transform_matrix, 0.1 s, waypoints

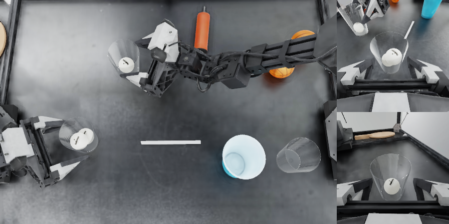R 195 93 63, 31 86 -41, 94 -34 0, 81. L 0 214 50, 38 -82 -43, -91 -42 -2, 80. Camera -156 -1 809, 28 1 -96, -1 -100 -1
right matrix: 0.141 0.941 0.309 0.195 0.385 -0.340 0.858 0.093 0.912 -0.002 -0.410 0.063; gripper: 0.081
left matrix: 0.160 -0.909 0.385 0.000 -0.402 -0.416 -0.815 0.214 0.901 -0.024 -0.433 0.050; gripper: 0.080

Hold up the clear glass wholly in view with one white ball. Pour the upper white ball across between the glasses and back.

right matrix: 0.135 0.949 0.285 0.194 0.397 -0.316 0.862 0.105 0.908 -0.003 -0.419 0.049
left matrix: 0.177 -0.903 0.391 0.004 -0.383 -0.429 -0.818 0.207 0.907 -0.005 -0.421 0.046
